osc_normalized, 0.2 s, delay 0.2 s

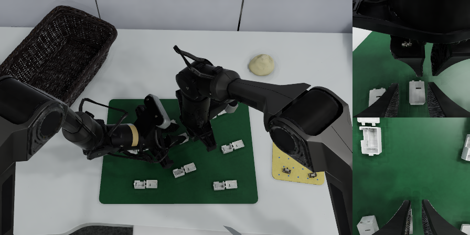R 319 -36 33, -2 -2 -100, -90 -44 2, 12. L 316 6 38, 36 -74 -57, -90 -44 -1, 29. Camera -120 -2 866, 50 1 -86, 1 -100 -1

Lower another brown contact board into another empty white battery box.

[-0.001, -0.167, 0.002, -0.011, -0.004, -0.054, 0.55, 0.045, -0.042, 0.014, 0.000, 0.001, -0.008, 0.39]
